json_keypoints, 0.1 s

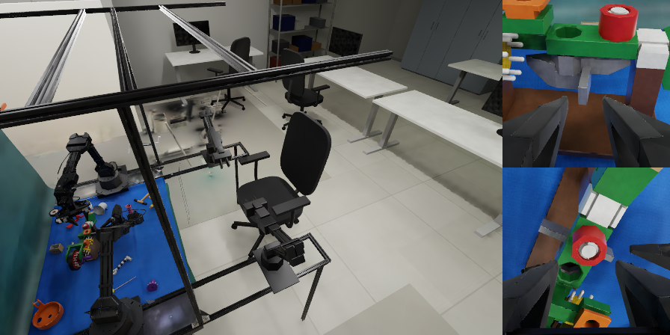R 114 -68 160, -2 2 -100, -97 -24 1, 41. L 51 -36 80, 98 -11 -13, -12 -99 -1, 24. Camera -346 1033 1182, -32 -70 -63, -91 42 0
{"right": {"points": [116.1, -70.4, 280.0, 143.8, -61.2, 159.6, 84.6, -75.6, 160.4]}, "left": {"points": [-66.7, -21.8, 96.4, 48.9, -57.6, 80.2, 54.0, -13.5, 80.4]}}

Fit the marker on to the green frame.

{"right": {"points": [116.2, -70.3, 280.0, 144.1, -61.2, 159.6, 84.3, -75.7, 160.4]}, "left": {"points": [-66.3, -16.8, 111.2, 48.7, -48.8, 85.7, 51.9, -3.9, 83.7]}}
